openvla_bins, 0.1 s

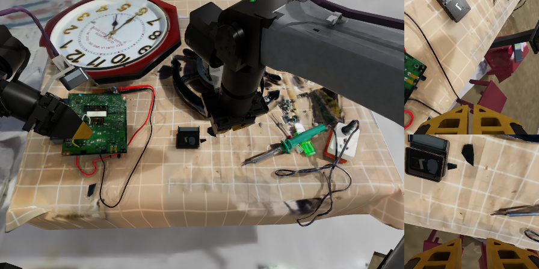R 52 -17 487, -4 46 89, 96 -23 16, 16. L -218 -6 451, 71 45 55, 52 19 -83, 0. Camera 550, 0 -49 -87

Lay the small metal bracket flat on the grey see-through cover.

done
